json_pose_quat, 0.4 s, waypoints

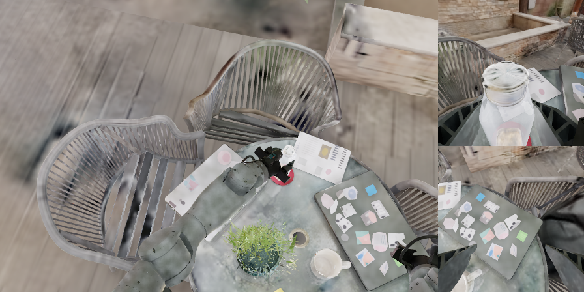R 317 -534 277, 51 -28 -81, -48 -88 0, 82. L 635 -205 153, 65 -61 -46, -69 -73 0, 49. Camera 55 -16 1313, 46 3 -89, 11 -99 2
{"right": {"position": [0.317, -0.534, 0.277], "rotation": [0.076, 0.923, -0.234, 0.295], "gripper": 0.082}, "left": {"position": [0.635, -0.205, 0.153], "rotation": [0.193, 0.793, -0.316, 0.484], "gripper": 0.049}}

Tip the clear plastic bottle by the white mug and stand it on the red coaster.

{"right": {"position": [0.317, -0.534, 0.278], "rotation": [0.076, 0.924, -0.234, 0.294]}, "left": {"position": [0.634, -0.208, 0.145], "rotation": [0.194, 0.790, -0.320, 0.485], "gripper": 0.035}}
